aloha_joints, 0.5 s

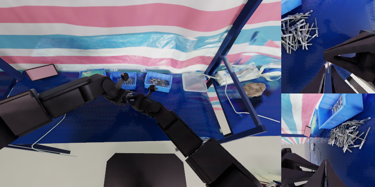R joints -7 4 37 -79 -79 -9 22, 500 88 78, 53 76 -37, -5 -41 -91, 2. L joints 35 -35 -67 90 72 9 -61, 479 110 82, -5 -41 -91, -52 -77 37, 11. Torso joints 20. Base. Camera 216 24 623, 50 1 -87, 1 -100 -1
[0.614, -0.618, -1.171, 1.563, 1.260, 0.164, -1.073, 0.11, -0.122, 0.067, 0.653, -1.385, -1.382, -0.162, 0.384, 0.02, 0.020, 0.000, 0.000, 0.000]

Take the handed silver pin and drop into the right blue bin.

[0.615, -0.630, -1.158, 1.589, 1.270, 0.177, -1.097, 0.10, -0.156, 0.067, 0.584, -1.452, -1.421, -0.465, 0.443, 0.00, 0.020, 0.000, 0.000, 0.000]
